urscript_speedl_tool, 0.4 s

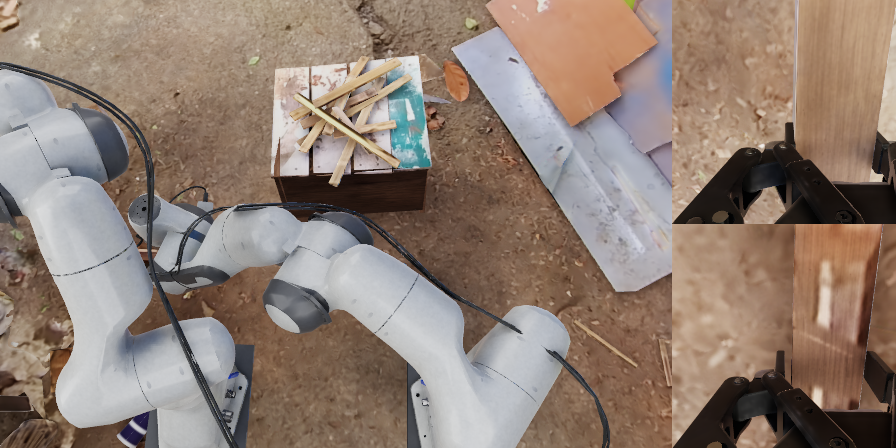R -401 1362 373, -3 100 0, 1 0 -100, 63. L -701 1180 593, -1 100 -2, -60 1 80, 53. Camera 1402, 0 95 32, 100 1 0

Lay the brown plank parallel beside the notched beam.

speedl(in_tool([0.001, 0.000, -0.001, 0.00, -0.02, 0.00]), a=5) # right
rq_move(1) # right
speedl(in_tool([0.000, 0.000, 0.000, 0.00, 0.00, 0.00]), a=5) # left
rq_move(218) # left
